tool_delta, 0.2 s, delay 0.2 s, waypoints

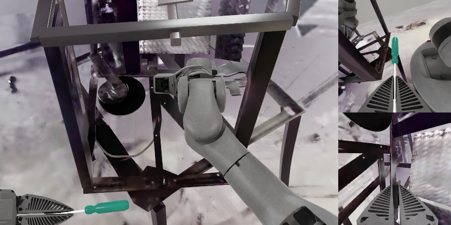R 67 819 680, 3 69 72, -3 -72 69, 12. L -225 850 311, 77 59 25, 10 28 -96, 4. Camera 1448, 0 83 56, 100 0 0

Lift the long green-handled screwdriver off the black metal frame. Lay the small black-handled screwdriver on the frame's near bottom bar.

R499496495500499499488 L500499499500500500496
